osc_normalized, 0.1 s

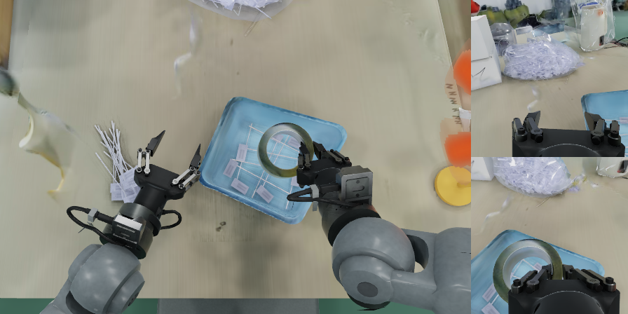R 493 -130 158, 68 11 -72, 16 -99 0, 19. L 500 110 161, 87 -27 -42, -34 -93 -11, 73. Camera 296 3 853, 24 0 -97, 0 -100 -1

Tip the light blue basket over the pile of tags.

[-0.024, -0.088, 0.006, 0.001, 0.004, -0.013, 1.00, 0.026, -0.075, 0.003, 0.020, 0.016, -0.028, -0.48]
